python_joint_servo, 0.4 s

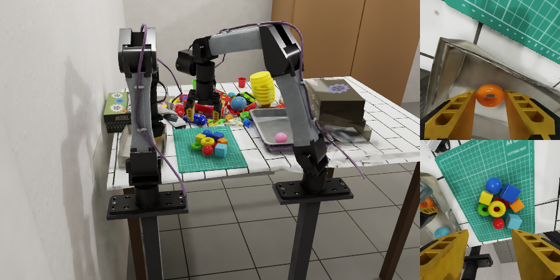R joints 45 114 99 -71 0 59, 283 48 115, 5 4 -100, -26 -97 -6, 63. L joints -1 111 75 -53 0 63, 351 225 27, 1 1 -100, -90 -44 -1, 41. Camera -756 165 603, 87 -12 -48, -13 -99 0
right.servo_j([0.779, 1.996, 1.734, -1.243, 0.004, 1.038])
right.gripper.move(0.063)
left.servo_j([-0.023, 1.943, 1.303, -0.918, -0.006, 1.097])
left.gripper.move(0.041)

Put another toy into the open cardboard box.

right.servo_j([0.778, 2.043, 1.738, -1.255, 0.006, 1.056])
left.servo_j([-0.017, 1.949, 1.279, -0.909, 0.001, 1.086])
left.gripper.move(0.000)
